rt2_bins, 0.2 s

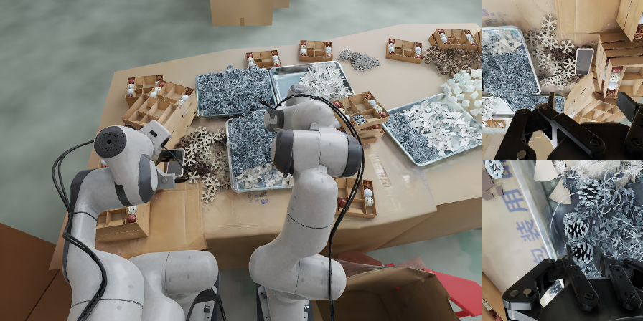R 636 -244 70, 0 -1 -100, 24 97 -1, 33. L 342 234 388, 46 -1 -89, -3 100 -3, 88. Camera -154 -38 1142, 54 2 -84, 0 -100 -2

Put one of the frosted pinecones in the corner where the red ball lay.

0 116 116 142 128 127 115 254 128 128 128 128 128 128 0
